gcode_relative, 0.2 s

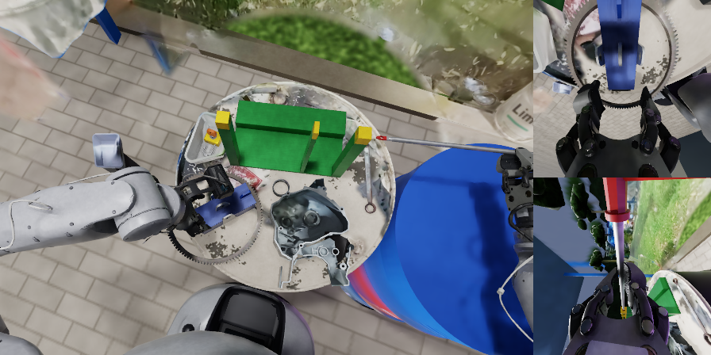R 575 -414 251, 96 28 0, 0 0 -100, 10. L 302 180 94, 14 -16 -98, -71 -71 1, 64. Camera 233 -4 805, 27 8 -96, 28 -96 0

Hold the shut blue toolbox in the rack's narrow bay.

T1 G91 G1 X0.0 Y0.3 Z0.1 A0.0 B0.0 C0.0 S0.0
T2 G91 G1 X3.2 Y-2.5 Z-20.7 A0.4 B0.0 C0.0 S85.9
